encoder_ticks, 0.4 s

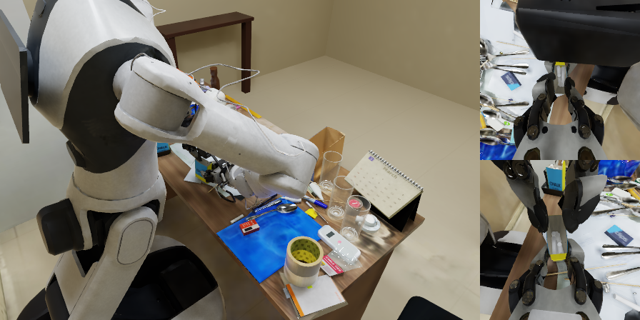R joints -25 -55 -27 -84 -54 -21 -23, 241 37 57, -16 91 -38, 99 17 0, 28. L joints -2 -50 41 -126 23 19 -25, 239 52 114, 15 -48 -87, -96 -28 -1, 16. Camera -190 -734 784, 48 63 -61, 80 -60 0
1758,1424,1741,1088,1431,1809,1782,28,2025,1484,2517,616,2309,2268,1766,16

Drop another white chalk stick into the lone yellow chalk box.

1758,1424,1741,1088,1431,1809,1782,24,1973,1486,2505,632,2285,2200,1729,17
